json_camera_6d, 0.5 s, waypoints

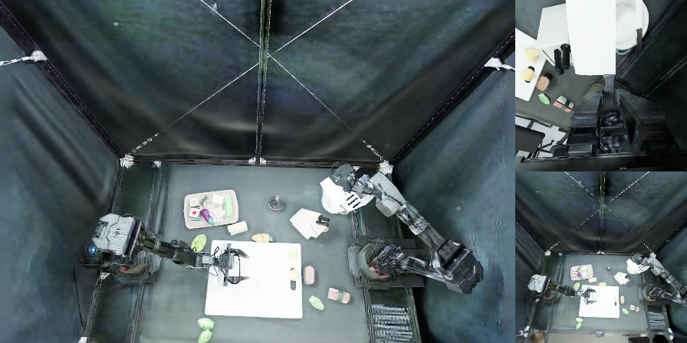R 334 120 1067, -3 41 91, 81 -52 26, 14. L -39 359 1134, 90 24 37, 6 -90 43, 64. Camera 1252, 3 -42 -91
{"right": {"position": [0.334, 0.120, 1.067], "rotation": [-0.582, -0.749, 0.316, 0.813, -0.521, 0.262], "gripper": 0.014}, "left": {"position": [-0.039, 0.359, 1.134], "rotation": [-0.435, 0.366, 0.823, 0.062, -0.899, 0.433], "gripper": 0.064}}

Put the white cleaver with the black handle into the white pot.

{"right": {"position": [0.360, 0.103, 1.133], "rotation": [-0.626, -0.709, 0.326, 0.780, -0.559, 0.283], "gripper": 0.007}, "left": {"position": [-0.039, 0.359, 1.134], "rotation": [-0.434, 0.366, 0.824, 0.062, -0.900, 0.432], "gripper": 0.064}}
